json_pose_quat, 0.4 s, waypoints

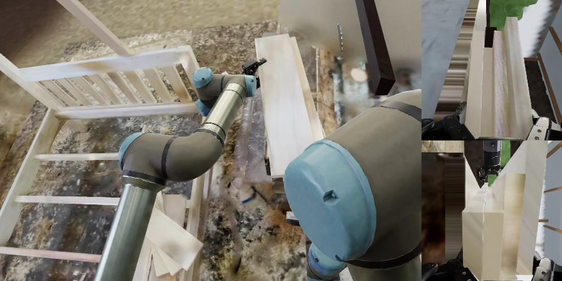R 402 -160 55, 97 -23 0, 0 0 100, 74. L 897 -115 54, 45 -89 0, 0 0 100, 74. Camera 13 11 861, 58 13 -80, -10 -97 -23
{"right": {"position": [0.402, -0.160, 0.055], "rotation": [0.556, 0.555, 0.437, 0.438], "gripper": 0.074}, "left": {"position": [0.897, -0.115, 0.054], "rotation": [0.688, 0.688, 0.163, 0.163], "gripper": 0.074}}

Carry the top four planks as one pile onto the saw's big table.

{"right": {"position": [0.404, -0.163, 0.052], "rotation": [0.557, 0.555, 0.436, 0.438], "gripper": 0.035}, "left": {"position": [0.896, -0.120, 0.049], "rotation": [0.688, 0.689, 0.162, 0.160], "gripper": 0.034}}
